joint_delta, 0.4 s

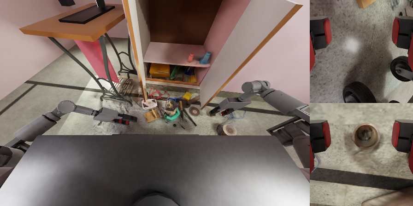R joints 148 -45 24 53 71 -74 6, 534 -651 97, 6 -1 -100, 1 100 -1, 106. L joints -89 -49 115 -109 -73 65 -23, 426 224 158, 6 -69 -73, -6 -73 68, 106. Torso joints 10. Base. Camera 139 1 931, 54 0 -84, 0 -100 0

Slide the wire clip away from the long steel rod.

B482495500
